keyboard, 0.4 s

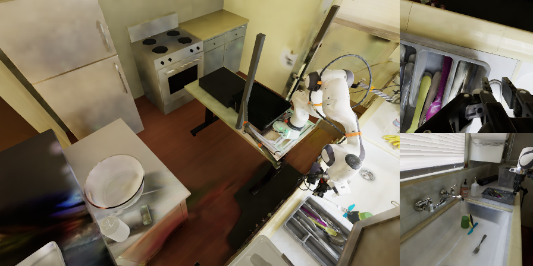R 663 1052 404, -1 100 -2, 58 2 81, 22. Camera 1348, 0 78 62, 100 0 0

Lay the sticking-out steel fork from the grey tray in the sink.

> d45 f10 w7 q10 l1 x21
